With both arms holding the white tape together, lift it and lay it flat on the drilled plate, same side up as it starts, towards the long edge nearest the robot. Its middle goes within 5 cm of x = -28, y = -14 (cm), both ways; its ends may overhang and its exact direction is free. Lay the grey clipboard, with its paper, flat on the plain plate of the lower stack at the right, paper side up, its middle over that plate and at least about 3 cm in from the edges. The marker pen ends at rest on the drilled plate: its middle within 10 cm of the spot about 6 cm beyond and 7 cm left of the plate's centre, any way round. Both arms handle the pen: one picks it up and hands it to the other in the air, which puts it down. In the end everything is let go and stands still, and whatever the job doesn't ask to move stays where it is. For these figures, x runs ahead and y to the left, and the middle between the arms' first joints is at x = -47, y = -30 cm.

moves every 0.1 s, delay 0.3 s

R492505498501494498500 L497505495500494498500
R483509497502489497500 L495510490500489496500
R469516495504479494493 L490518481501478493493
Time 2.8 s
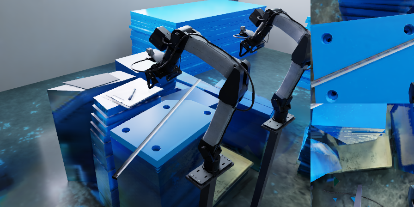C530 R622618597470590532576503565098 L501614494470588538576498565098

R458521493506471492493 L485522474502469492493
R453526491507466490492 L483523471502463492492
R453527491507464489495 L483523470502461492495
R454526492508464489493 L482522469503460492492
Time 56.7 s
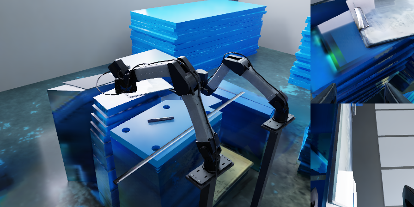C530 R519670617402497517503400499087 L460646547488557581599499515049

R494521501500502497500
R493521500500502497500
R493521499
R495518498
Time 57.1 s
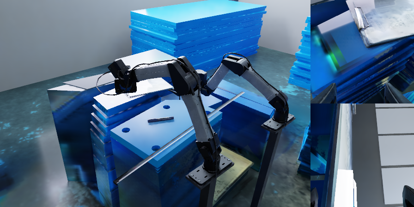C530 R518670617402497519503400499087 L460646547488557581599499515049

R497510499
R498501501
R499498501
hold
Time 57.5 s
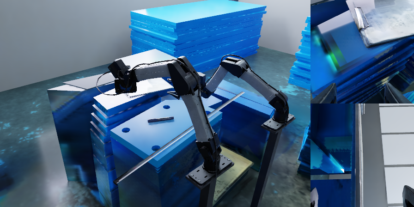C530 R516676616402500520500400500087 L460646547488557581599499515049

hold
hold
R500501500499499500460
R500501500499499500460
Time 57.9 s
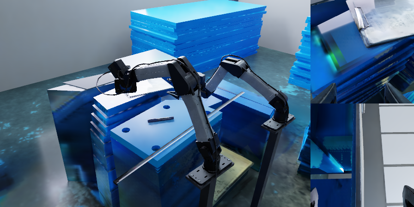C530 R516675617402499521501400499087 L460646547488557581599499515049

R500501500499499500479
hold
hold
hold
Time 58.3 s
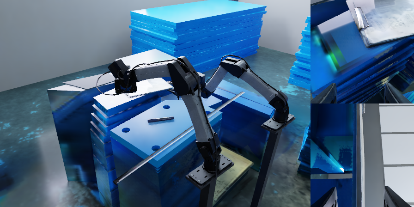C530 R516676617402499521500400499047 L460646547488557581599499515049

hold
hold
R501500500500500500472
R501500500500500500472
R501500500500500500488
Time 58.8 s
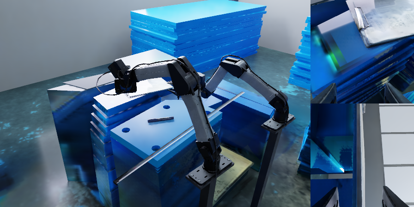C530 R516676617402499521500400499045 L460646547488557581599499515049

hold
hold
hold
R501500500500500500494
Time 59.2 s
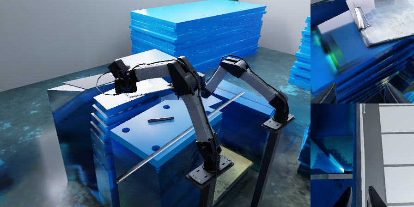C530 R516676617402499520500400499018 L460646547488557581599499515049

R501501500500500500494
hold
hold
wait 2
R500501499500500500488
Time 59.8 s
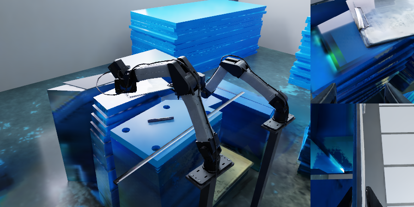C530 R516676617402499520500400499012 L460646547488557581599499515049

R500500500500500500488
R500500500500500500493
R500500500500500500492
R500500500500500500492
hold
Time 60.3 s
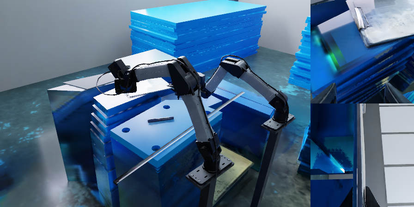C530 R516676617402499520500400500009 L460646547488557581599499515049

hold
R500494500
R500487500
R501474500500500502492
R502461501
R515457506
R527454512501500503492
R528456514502500504492
R532461519503500504492
R535464520503501504492
R538466520503501504492
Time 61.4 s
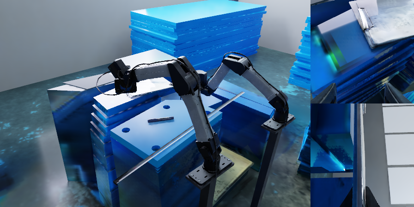C530 R520674617402503519497400502009 L460646547488557581599499515049

R540469521503501504492
R541471522503500504492
R540472521503500504492
R540473520503500503492
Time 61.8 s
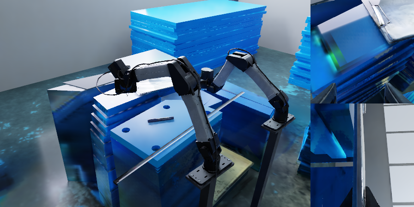C530 R531673622402504519496400504009 L460646547488557581599499515049

R541475519503500502492
R540475519503500502492
R541478519504500502492
R541479519504500502492
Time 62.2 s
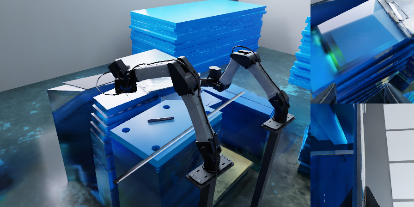C530 R544673629402504519497400504009 L460646547488557581599499515049

R540481519504500501492
R541483518504500501492
R541485518504501500492
R539485517505500500492
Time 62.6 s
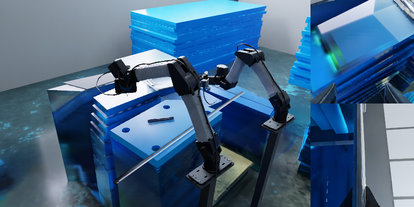C530 R557673635402504519497400506009 L460646547488557581599499515049

R535484515507498502492
R534486512507497502492
R530490509507496501492
R531498509506496501492
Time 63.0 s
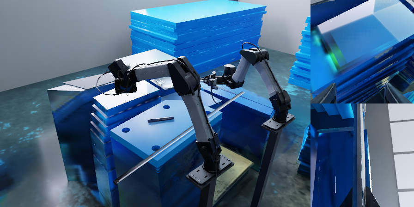C530 R572676642403507523495401509009 L460646547488557581599499515049

R532506509506496501492
R528507508505496501492
R528506510506497501492
R527504511508496501492
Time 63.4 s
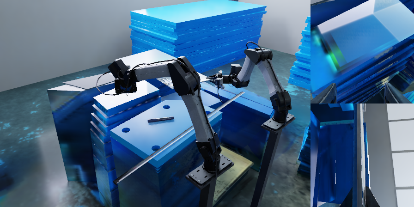C530 R583678646403506523495400508009 L460646547488557581599499515049

R523500511509496501492
R524505511508497501492
R524508510508496501492
R520507509508496501492
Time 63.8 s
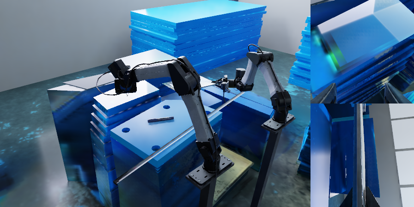C530 R593686648403507523495401511009 L460646547488557581599499515049

R522509508508496501492
R522511509508496501492
R519508508508496501492
R521511508508497501492
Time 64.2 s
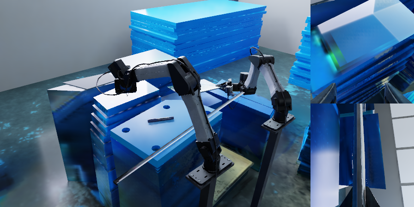C530 R601694651403507523495401511009 L460646547488557581599499515049

R522513508508496501492
R519510507507496501492
R522512507507496501492
R521512508507496501492
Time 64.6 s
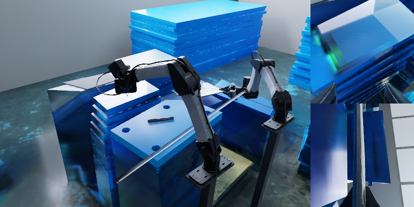C530 R608702653403507523496401510009 L460646547488557581599499515049

R520511507506496500492
R516511505505497500492
R511507504508496500492
R507505504508496501492
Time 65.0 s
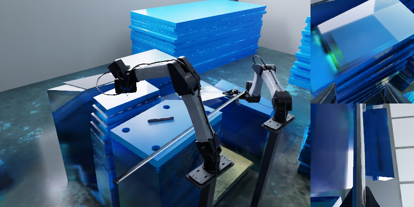C530 R615711654403506523496400509009 L460646547488557581599499515049

R505501503506496501492
R504501502504496501492
R503502501502497501492
R503505500502497500492
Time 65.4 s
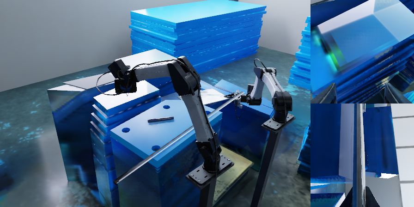C530 R619717655403505523496400506009 L460646547488557581599499515049

R503506499
R503507499
R502510498
R502510497
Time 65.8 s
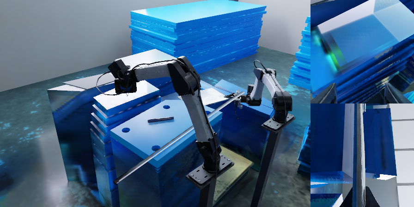C530 R619717656402505522496400503009 L460646547488557581599499515049

R502510496
R502509496
R502509495
R502508495
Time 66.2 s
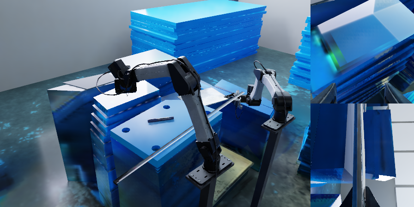C530 R619718657402504521496400501009 L460646547488557581599499515049

R502508495
R502507496
R502505497
R502502498
R501500500
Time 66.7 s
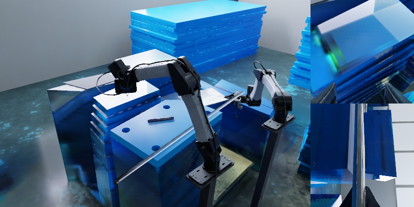C530 R619719656402504520496400502009 L460646547488557581599499515049

hold
hold
hold
R500499500500500501540
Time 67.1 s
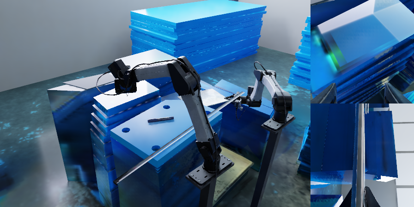C530 R620720656402504520496400502009 L460646547488557581599499515049

R500499500500500501540
R500498501499500500526
R500493505
R500490507503501500500
R500489507505501500500
R500491507
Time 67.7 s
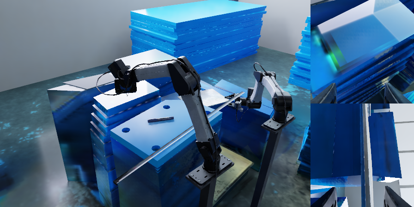C530 R620723654402505519497400506049 L460646547488557581599499515049

R500494506
R500494505
R505494504501504499500
R511495503500508498500
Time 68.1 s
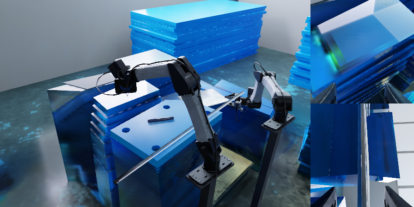C530 R620722654402504519497400504049 L460646547488557581599499515049

R521495500499514496500
R528497498500518495500
R531499498501521494500
R532500498500522493500
